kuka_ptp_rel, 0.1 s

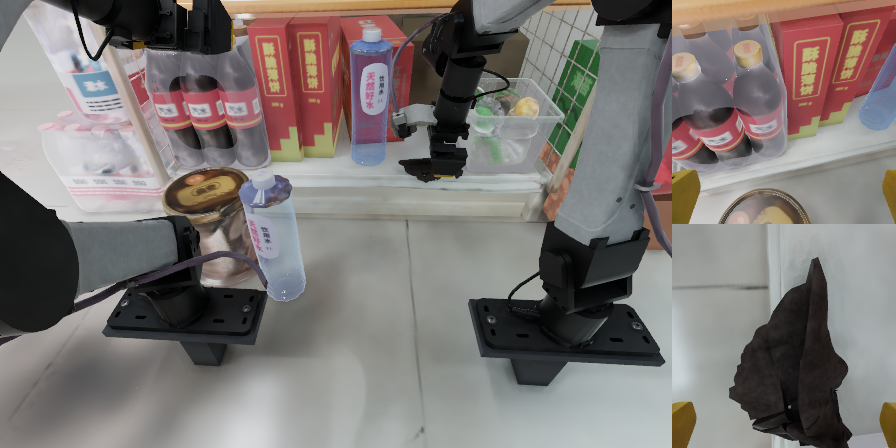R joints 18 103 70 -47 0 -72, 343 -135 54, 17 7 -98, 98 0 17, 93. L joints 14 41 58 -50 23 14, 235 246 295, 85 -18 -50, -21 -98 0, 93. Camera -264 5 410, 74 8 -67, 8 -100 -4

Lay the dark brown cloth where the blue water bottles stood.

R: PTP_REL {A1 -0.06, A2 0.50, A3 -0.47, A4 1.04, A5 -0.02, A6 -0.11}
R: GRIP(94.0)
L: GRIP(93.8)
